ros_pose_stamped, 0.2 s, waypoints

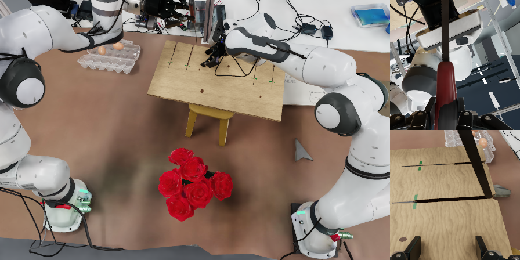R 619 -3 257, 11 64 -76, 98 -17 0, 71. L 583 54 528, -7 -99 -12, 92 -11 38, 30. Camera -206 -18 1196, 44 3 -90, 9 -100 2
right_pose: {position: {x: 0.6193, y: -0.0034, z: 0.2573}, orientation: {x: -0.720, y: -0.603, z: -0.263, w: 0.221}}
right_gripper: {position: 0.0707}
left_pose: {position: {x: 0.5827, y: 0.0538, z: 0.5280}, orientation: {x: 0.636, y: 0.394, z: -0.387, w: 0.539}}
left_gripper: {position: 0.0296}

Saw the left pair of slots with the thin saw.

right_pose: {position: {x: 0.6213, y: -0.0045, z: 0.2433}, orientation: {x: -0.718, y: -0.605, z: -0.260, w: 0.223}}
right_gripper: {position: 0.0703}
left_pose: {position: {x: 0.5858, y: 0.0495, z: 0.5215}, orientation: {x: 0.641, y: 0.407, z: -0.386, w: 0.523}}
left_gripper: {position: 0.0002}
